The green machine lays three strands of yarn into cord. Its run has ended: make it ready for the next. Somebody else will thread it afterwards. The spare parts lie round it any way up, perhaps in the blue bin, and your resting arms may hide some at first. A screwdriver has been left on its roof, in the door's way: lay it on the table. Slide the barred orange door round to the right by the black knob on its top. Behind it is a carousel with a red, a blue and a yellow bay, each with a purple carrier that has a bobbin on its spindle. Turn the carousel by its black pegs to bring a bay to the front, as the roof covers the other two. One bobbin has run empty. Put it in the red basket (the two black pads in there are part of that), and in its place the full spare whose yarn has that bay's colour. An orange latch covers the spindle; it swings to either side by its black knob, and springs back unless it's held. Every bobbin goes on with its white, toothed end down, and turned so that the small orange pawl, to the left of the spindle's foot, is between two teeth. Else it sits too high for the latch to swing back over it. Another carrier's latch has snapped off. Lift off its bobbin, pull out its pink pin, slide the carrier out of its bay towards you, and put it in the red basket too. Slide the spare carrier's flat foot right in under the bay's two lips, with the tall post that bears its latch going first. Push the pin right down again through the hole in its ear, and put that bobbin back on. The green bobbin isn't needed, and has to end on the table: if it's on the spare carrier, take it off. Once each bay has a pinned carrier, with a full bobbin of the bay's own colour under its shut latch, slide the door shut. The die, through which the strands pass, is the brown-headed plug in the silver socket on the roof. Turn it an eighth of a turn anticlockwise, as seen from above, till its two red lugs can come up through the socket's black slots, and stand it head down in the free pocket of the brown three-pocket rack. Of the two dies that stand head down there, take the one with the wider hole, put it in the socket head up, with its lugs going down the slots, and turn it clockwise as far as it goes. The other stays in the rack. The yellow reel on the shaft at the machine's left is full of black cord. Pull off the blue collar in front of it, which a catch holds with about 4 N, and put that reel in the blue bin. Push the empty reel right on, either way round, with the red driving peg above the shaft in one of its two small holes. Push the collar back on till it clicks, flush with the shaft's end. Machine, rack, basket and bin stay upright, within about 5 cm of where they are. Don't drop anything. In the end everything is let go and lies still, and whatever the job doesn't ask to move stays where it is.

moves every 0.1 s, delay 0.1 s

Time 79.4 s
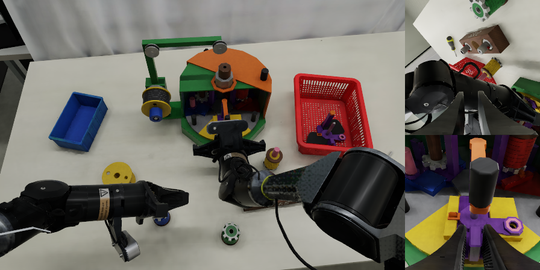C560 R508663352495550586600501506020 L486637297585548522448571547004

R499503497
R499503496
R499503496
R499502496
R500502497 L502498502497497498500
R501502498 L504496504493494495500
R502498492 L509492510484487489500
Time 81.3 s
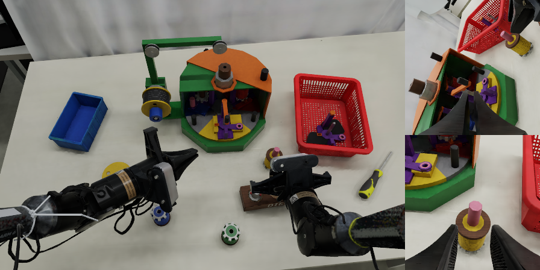C560 R538659328491552585599498511027 L490635321575527560521576439000

R502494502502501502500 L484512527470469474500
R502494503502501502500 L482515525473470474500
R502494503502502502500 L481516522475470475500
R502495502 L484512516482477481500
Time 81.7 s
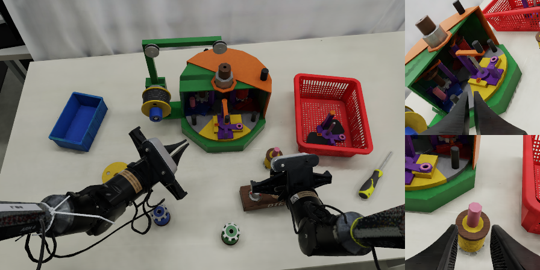C560 R538658328491552585599499511027 L484641329558532575561544434000

R501496501 L488507511488483485500
R501497501 L495501507494490491500
L500498503498495494500
L503496502500499497500
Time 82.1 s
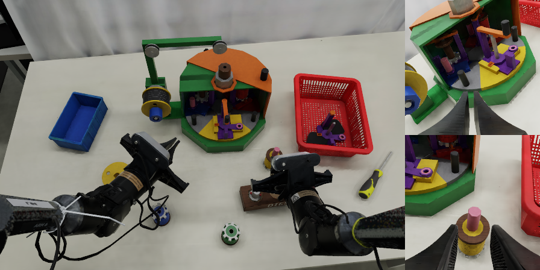C560 R538657328491551586599499511027 L479645332547535581578526443000

L503495502
L503495501
L504495501
L503495501
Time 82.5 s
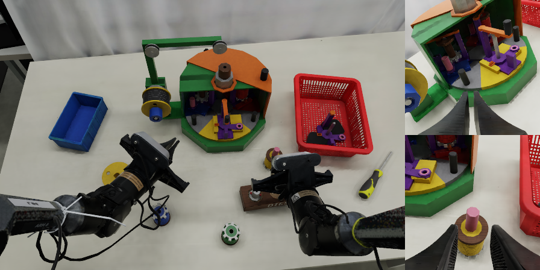C560 R538657328491551586599500510027 L479645333547535581579525444000

L503495501
L502497501
L501497500
L501498500
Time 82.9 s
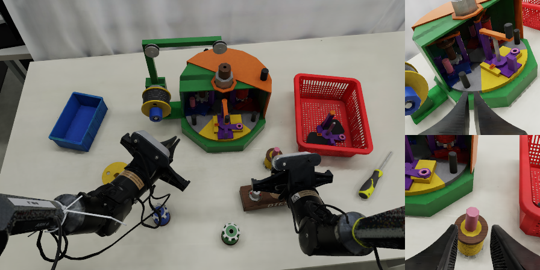C560 R538657329492551586599500510027 L480644333547534581579524444000

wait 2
R499503506
R498505511
R497509517501500501500
R496513521
R495512520
R495511518
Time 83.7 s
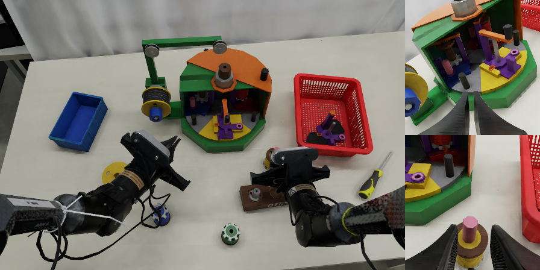C560 R538659333492550586600501509027 L480644333547534581579524444000

R496508511
R498506506
R498504503
R499503502
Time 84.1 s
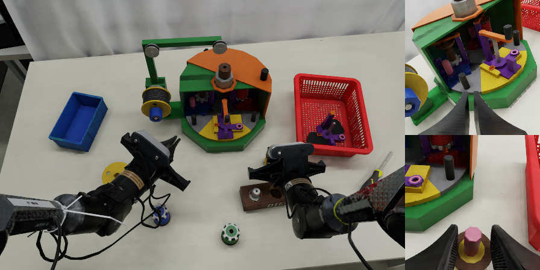C560 R537661336492550586600501509027 L480644333547534581579524444000

R499503502
R499503502
R498503501
R499502501
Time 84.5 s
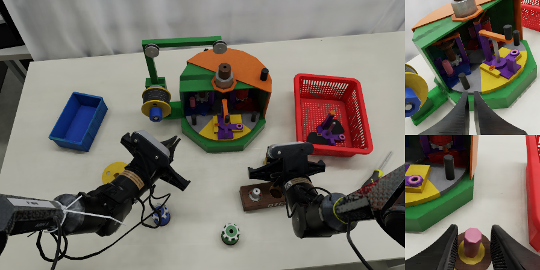C560 R537661337491550586600501510027 L480644333547534581579524444000

hold
hold
hold
hold
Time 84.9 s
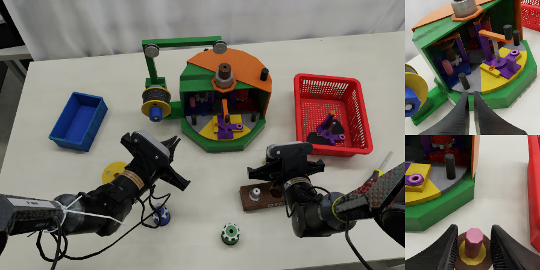C560 R537662337491550586599500510027 L480644333547534581579524444000

R500500500500500500481
R500500499499500500481
R500500500500500500491
hold
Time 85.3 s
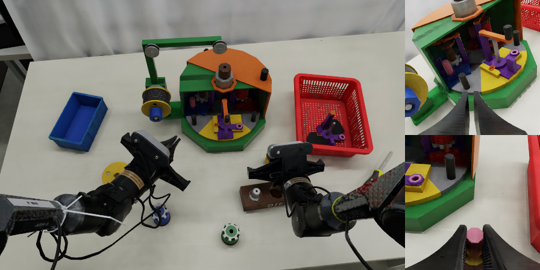C560 R537662337491550586599501510013 L480644333547534581579524444000

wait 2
R500500499500500500504
hold
R500494500
R500488500
R500477500
R501469500
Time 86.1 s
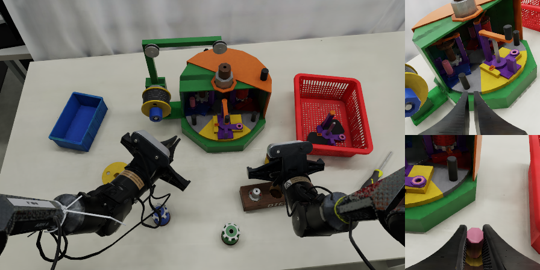C560 R536659337490550586599500511012 L480644333547534581579524444000

R501470500
R501475499
R495483503499498501500
R489489507500495502500
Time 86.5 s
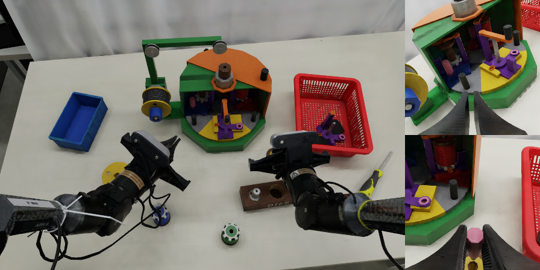C560 R537651337491549586599500511012 L480644333547534581579524444000

R473488517502488504500
R459484526503481506500
R453485531503476505500
R453489532501474502500
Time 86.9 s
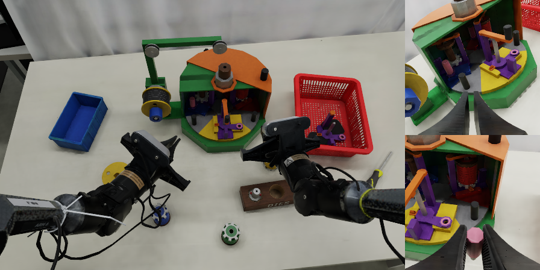C560 R528646344477546586597505524012 L480644333547534581579524444000

R464497529499475497500
R475503526498477494500
R487514519498483493500
R495522513498489494500
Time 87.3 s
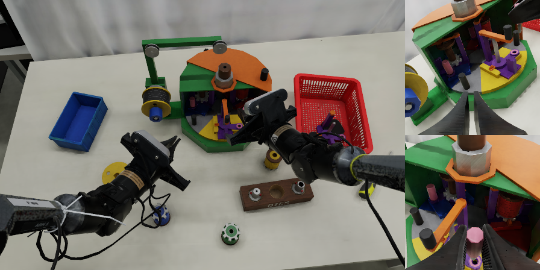C560 R516645355454547575586503551012 L480644333547534581579524444000

R498525506499494496500
R499522503500498498500
R499510502
R499502502
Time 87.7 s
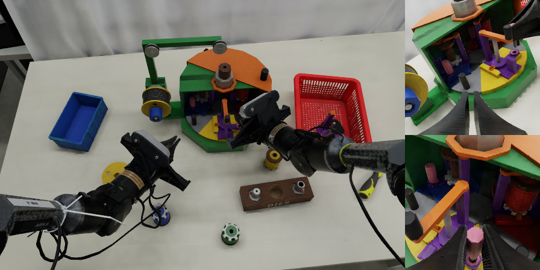C560 R515654356452551572583500555012 L480644333547534581579524444000

hold
hold
hold
R501499500501500502500
R502500498502500504500
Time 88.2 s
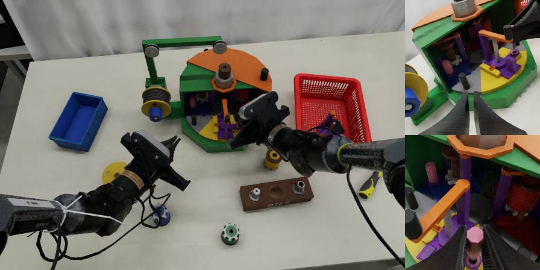C560 R515653356452550572583500555012 L480644333547534581579524444000

R502501498502500504500
R502502497
R500503498
R500505498
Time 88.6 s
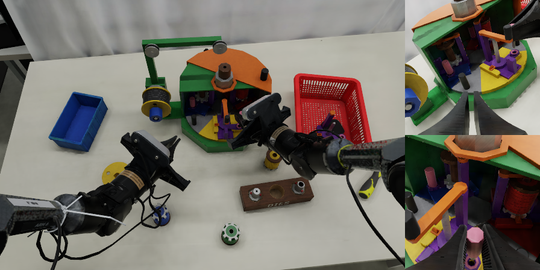C560 R516653356451546574584502555012 L480644333547534581579524444000

R500508498
R500509498
R501510498
R501510498
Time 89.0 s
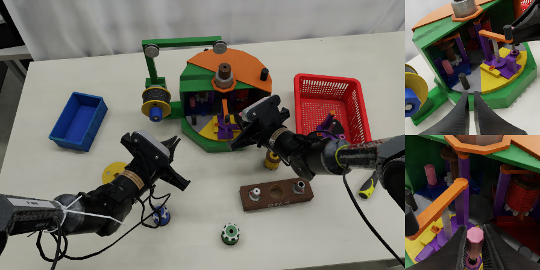C560 R516655356450546574584502555012 L480644333547534581579524444000

R501511498
R501512498
R501512499
R501512499
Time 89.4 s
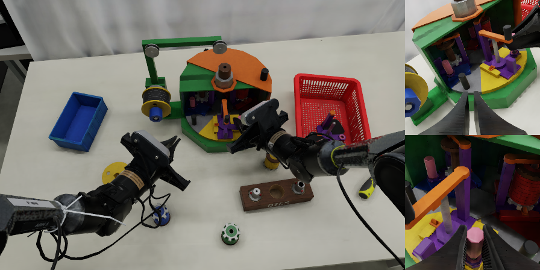C560 R515658356450546573583502555012 L480644333547534581579524444000

R501509498
R501505499
R501502499
R501502499
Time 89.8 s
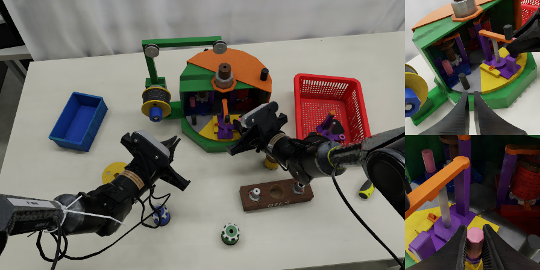C560 R515660356450546573583502555012 L480644333547534581579524444000

R501502498
R501502498
R501502499
R501502499
R501502499
R501502499
R501502499
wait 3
R500501499499500499514
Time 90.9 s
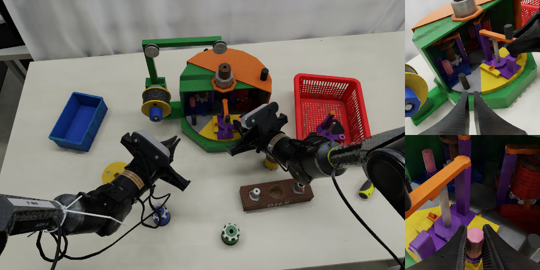C560 R516660356450546573583502555012 L480644333547534581579524444000

R500501500499500499514
R500501500499500499508
hold
hold
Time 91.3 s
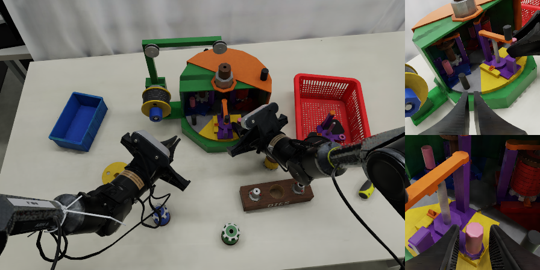C560 R516661356450547573583502555025 L480644333547534581579524444000

R499498501
R499498501
R499497501
R503494496
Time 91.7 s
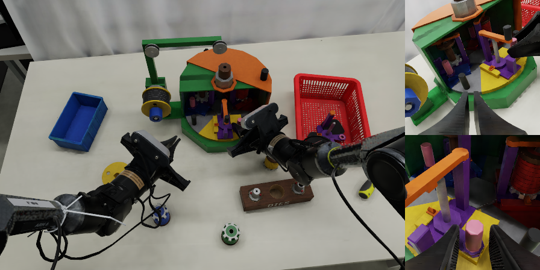C560 R516661356451548573583502555025 L480644333547534581579524444000

R506491490500500501500
R511493481491503499500
R514495474482506498500
R517499472472512496500
R517503471467515494500
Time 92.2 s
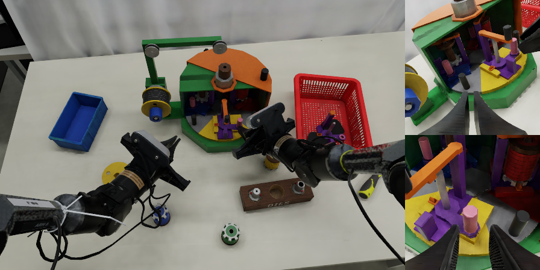C560 R520660351456557569586506550025 L480644333547534581579524444000

R521500469466519491500
R525493468467522490500
R531493466471524488500
R534496465475526487500
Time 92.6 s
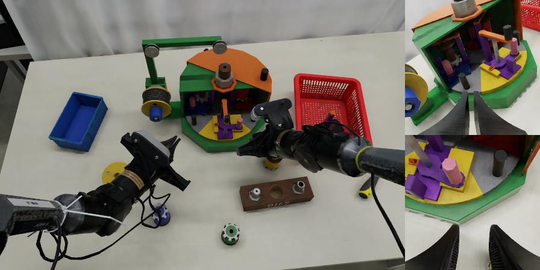C560 R528660341476584549596512526025 L480644333547534581579524444000

R530503473483521488500
R524507482490516490500
R513504493496508494500
R506501499499503497500
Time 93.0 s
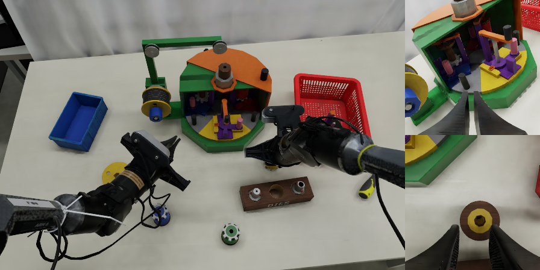C560 R537661332497594534600503502025 L480644333547534581579524444000

R502500500
hold
hold
R501500501500500499537
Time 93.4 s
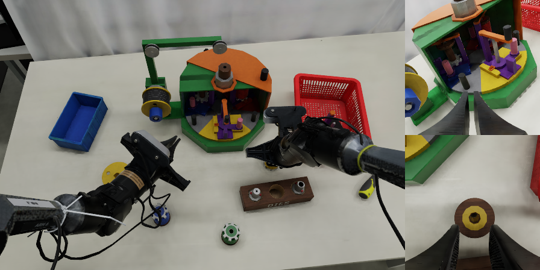C560 R537661332498594534600502500025 L480644333547534581579524444000

R501499501500500499537
R501500501500500499522
R500500500500500499505
hold
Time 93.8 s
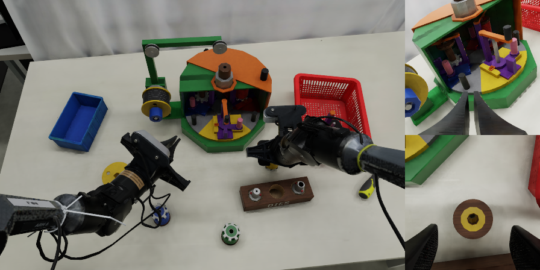C560 R538661332499594534600501500062 L480644333547534581579524444000

hold
hold
R500506503
R500511505
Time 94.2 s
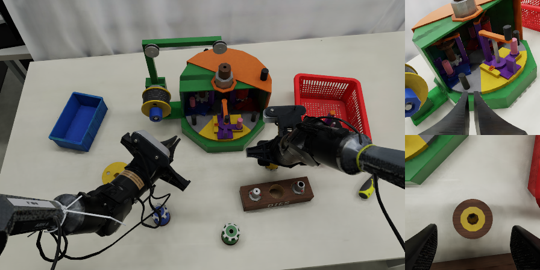C560 R538661332500594534600500500063 L480644333547534581579524444000

R499517508
R498520511
R498518511
R499515510
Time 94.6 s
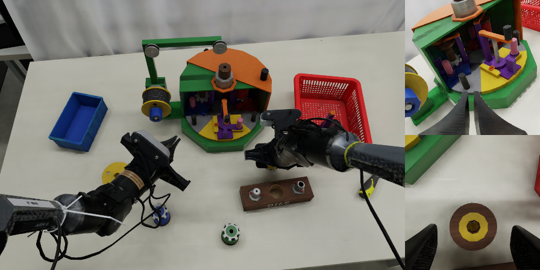C560 R538668334501595532600499501063 L480644333547534581579524444000

R499508507
R499503505
R499500504
R500499503
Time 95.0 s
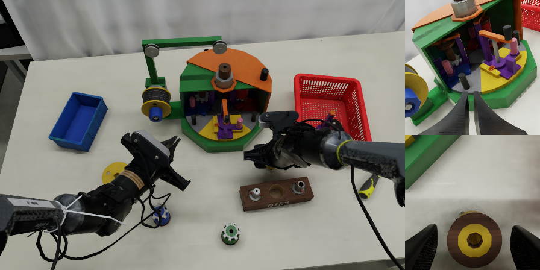C560 R537670335501595533600499501063 L480644333547534581579524444000

R500500502
hold
hold
hold
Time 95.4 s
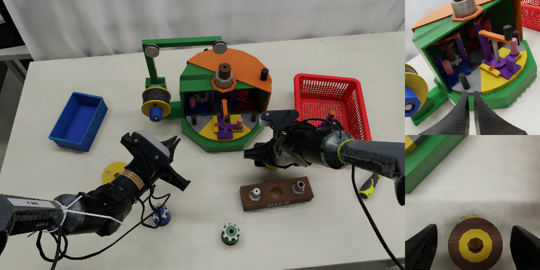C560 R537670336500594534600500501063 L480644333547534581579524444000

hold
R500500499500499500470
R500500499500499500470
R501500499500500500483
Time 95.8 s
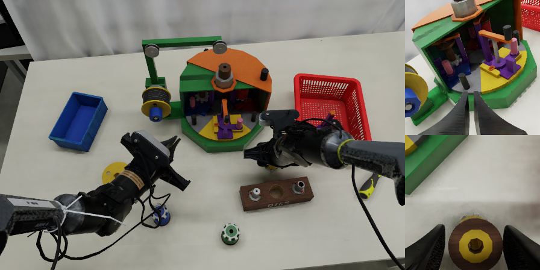C560 R537670336499594534600500501044 L480644333547534581579524444000

R501501499500500500494
R501501499500500500494
R501501499500500499494
R500501499500500500504
hold
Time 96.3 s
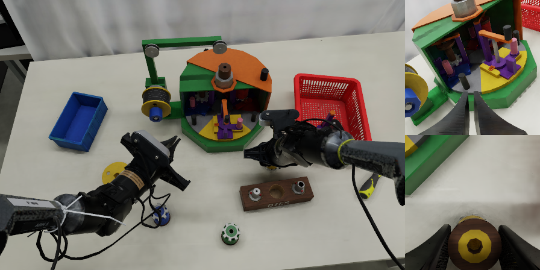C560 R537670336499594534600500501039 L480644333547534581579524444000

L506498505501499500500
L512497509501498500500
R501493498 L531495518502496500500
R501485498 L546496524501493501500
